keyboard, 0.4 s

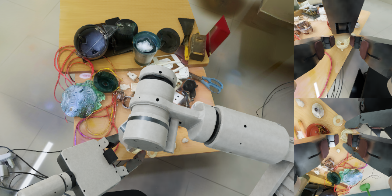R 63 757 189, 1 100 0, -76 1 -65, 41. L 53 782 175, 64 61 46, 59 0 -81, 59. Base. Camera 813, 11 90 43, 99 -12 0

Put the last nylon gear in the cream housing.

R> a11 r19 w48 e2 L> x1
